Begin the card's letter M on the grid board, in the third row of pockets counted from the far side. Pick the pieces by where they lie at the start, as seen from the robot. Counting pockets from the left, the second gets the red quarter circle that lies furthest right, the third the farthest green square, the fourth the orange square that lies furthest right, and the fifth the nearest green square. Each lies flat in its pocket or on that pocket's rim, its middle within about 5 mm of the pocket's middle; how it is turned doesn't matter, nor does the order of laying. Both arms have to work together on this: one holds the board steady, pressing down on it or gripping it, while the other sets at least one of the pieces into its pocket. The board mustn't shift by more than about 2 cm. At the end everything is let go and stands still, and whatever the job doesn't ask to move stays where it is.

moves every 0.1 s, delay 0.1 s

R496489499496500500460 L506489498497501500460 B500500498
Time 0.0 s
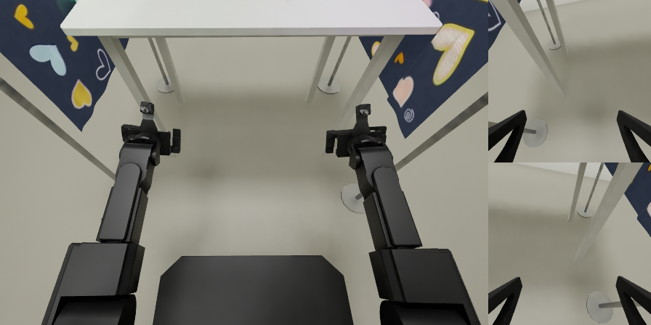C561 R574632344512552585599483497099e578609226 L433633345488554583598518502099e429609229

R493478498493499500460 L514478496493503501460
R485452502493497501460 L523456498492506501460
R481437505491497501471 L530443499490507501460
R478427509494496501487 L533432503492508501460
R477430507493496501500 L533431503493508501469
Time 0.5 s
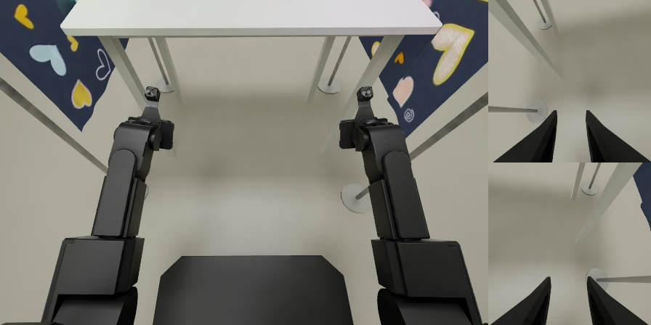C561 R570621340511571569599485500036e578608232 L441622340492573568598518493021e429608233

R478435504491496501500 L532437500492508501489
R475454504491495502500 L533456499491508500500
R483457506498497500500 L524460503497505500500
R485457499494497500500 L525457499494505500500
R489463496494498500500e636381568 L516464496493504500500e371374580
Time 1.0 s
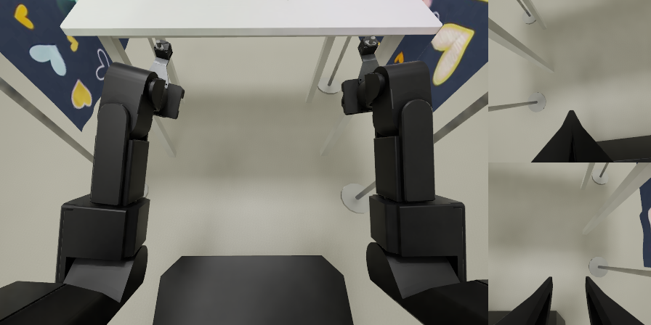C561 R558601341502582557600493507034e580599252 L456601339502583556597511481000e428599252

R509447493489497489500e635327591 L499450492489506513500e378324602
R511448487483498490500e585319581 L498452483482505513500e426320589
R495448484479498493500e536335567 L513452478478506511500e473333574
R493441485479498493500e510352551 L515442481480506511500e499347558
R498432494485499493500e497373531 L510432491486505510500e512369537
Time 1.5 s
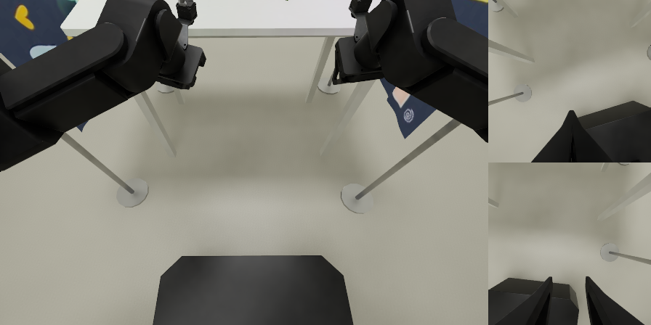C561 R549581338498593536599497514034e612547282 L469581335507594534594505467000e399548285

R495435502491499496500 L515435499491506507500
R488450498487498499500 L523449496488506504500
R485453501486499499500e475427505 L528453497487506503500e533427507
R486444506489499499500e471422499 L524445503490504503500
R492452509493500498500 L516452508494502503500
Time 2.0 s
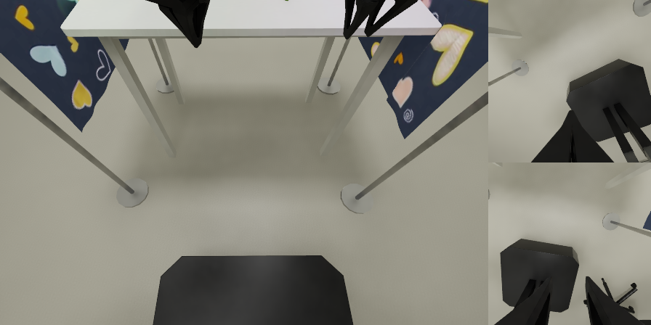C561 R543553334498600507598500520034e606501290 L480553328503600506588500453000e409501295

R496467508495502498500 L513468505494501502500e524454494
R499488504495501500500 L503486504497499502500e514474495
R502494505 L498492508502498502500
R503497503 L498498505
R502498502 L498499504
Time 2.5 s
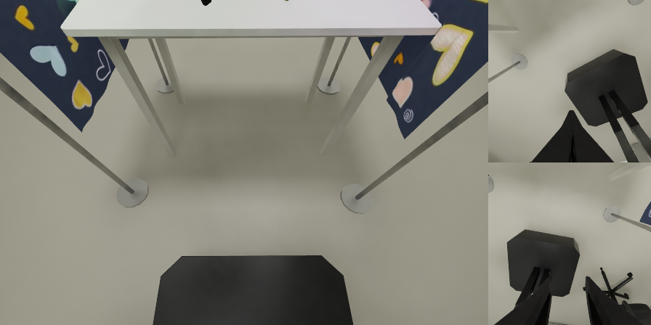C561 R540542336499600500598501520034e599486289 L485541328501600498587499451000e417484293

R502498502 L498499504
R502498502 L498499503
R501498501 L498499502
R501497501 L499500502
R501498500
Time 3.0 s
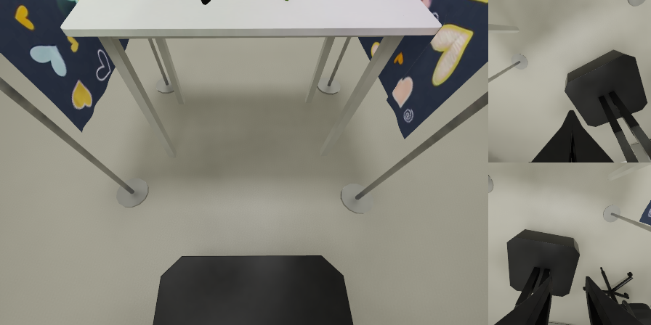C561 R540541336499600500598501520034e599485289 L485542329500600499588499452000e417484293

hold
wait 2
B505501500
B510502500
B515502500
B519503500
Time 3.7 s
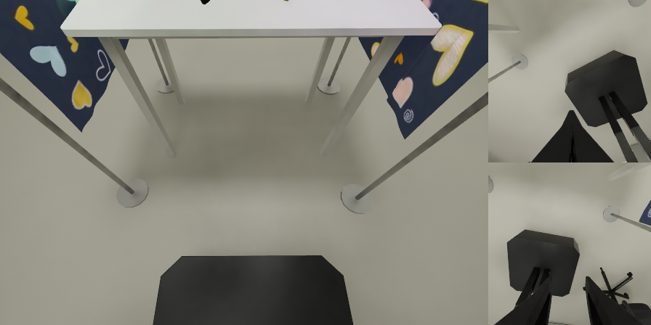C561 R540541336499600500598501520034e599485289 L485542330500600499588499452000e417484294

B520503500
B521504500
B521504500
B520504500
B520504500
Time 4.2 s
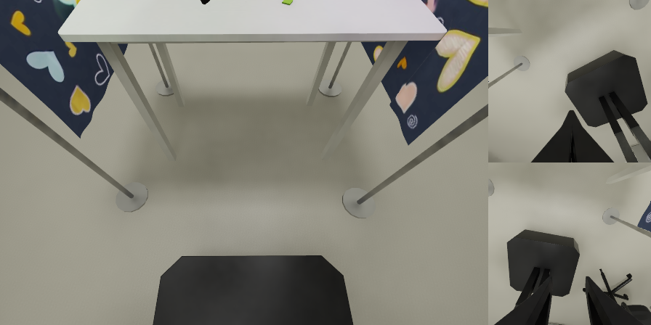C560 R542538343499600500598501521034e601482297 L486538336500600499588499453000e419481299

B520504500
B520504500
B521504500
B521503500
B521503500
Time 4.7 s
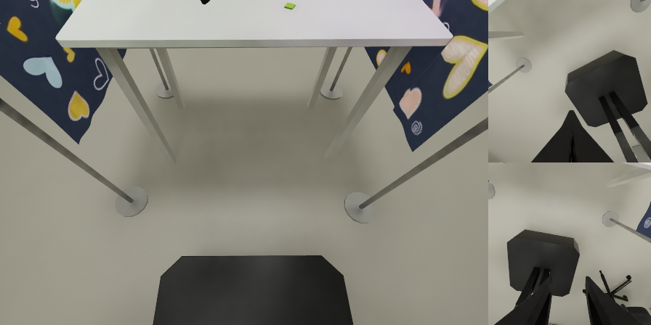C560 R538539340499600500598501520034e597483293 L482539333500600499588499452000e415482296

B520503500
B520504500
B520504500
B520504500
B520504500
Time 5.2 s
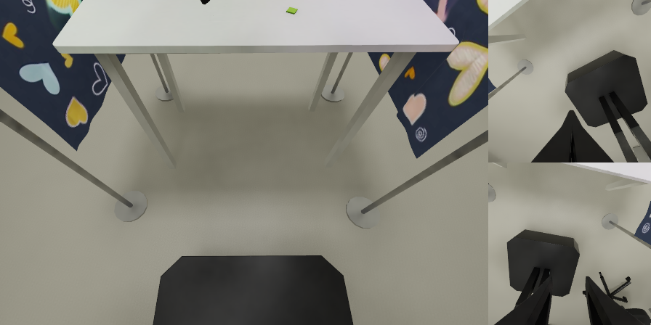C561 R544538342499600500598501520034e603482294 L488539335500600499588499452000e421482299

B521504500
B521504500
B521503500
B520503500
B520503500
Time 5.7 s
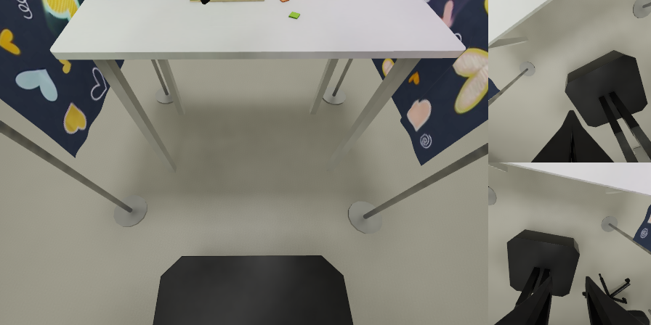C561 R541537346499600500598501519034e600481299 L485538340500600499587499452000e418480304

B520504500
B520504500
B520504500
B521504500
B521504500
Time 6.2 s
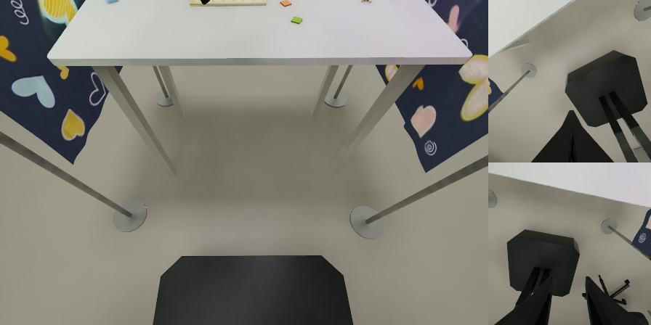C561 R541538341499600500598501520034e600482294 L485539334500600499588499452000e418481298

B521504500
B521503500
B520503500
B520503500
B520504500
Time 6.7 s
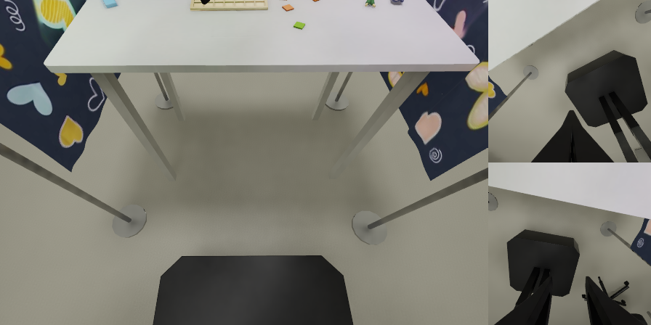C561 R543539344499600500598501520034e602483297 L487539338500600499588499452000e420482301

B520504500
B520504500
B520504500
B520504500
B520504500
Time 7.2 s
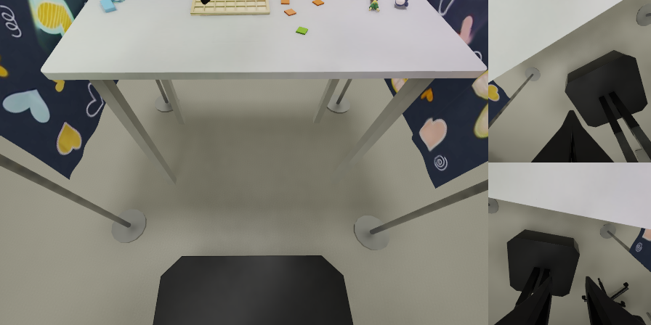C561 R542539344499600500598501519034e601483296 L486539338500600499588499452000e419482302

B521503500
B521503500
B521503500
B521504500
B520504500
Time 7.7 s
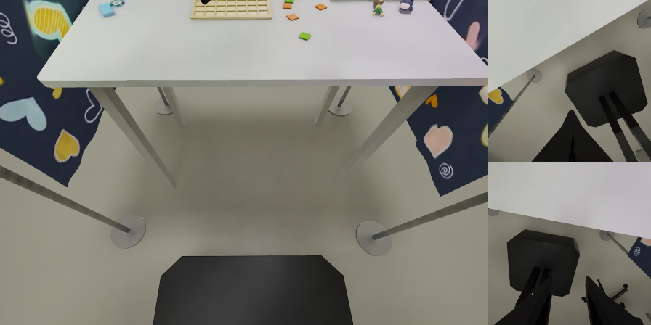C560 R544538343499600500598501519034e603482295 L488538337500600499587499451000e421481301

B520504500
B520504500
B520504500
B520504500
B521503500
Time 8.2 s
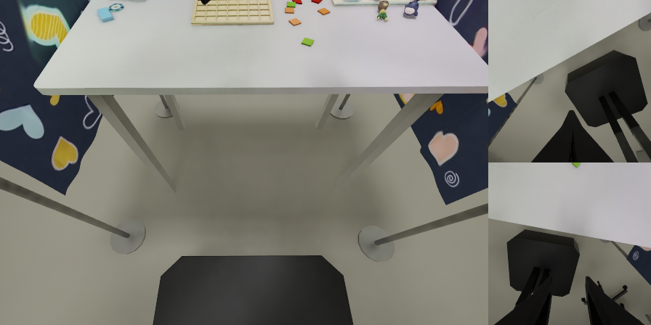C561 R544539343499600500598501520034e603483296 L489540336500600499588499452000e421482300

B521503500
B521503500
B521504500
B520504500
B520504500
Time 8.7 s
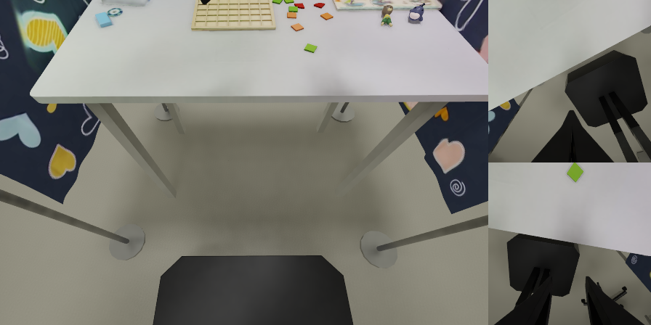C561 R541538342499600500598501520034e600482294 L485538335500600499588499452000e418481299

B520504500
B520504500
B520504500
B520503500
B520503500
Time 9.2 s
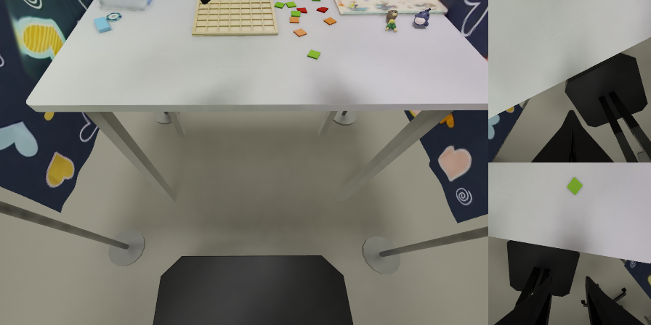C561 R543537342499600500598501520034e603481295 L488538335500600499588499452000e421480299

B521503500
B521504500
B521504500
B521504500
B520504500
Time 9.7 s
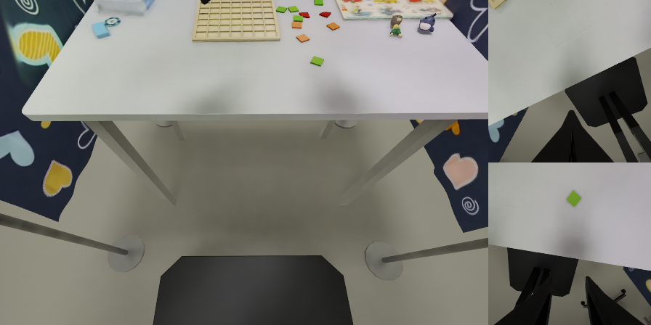C560 R540538344499600500598501522034e601482298 L485538336500600499589499454000e419481298

B520504500
B520504500
B520503500
B521503500
B521503500
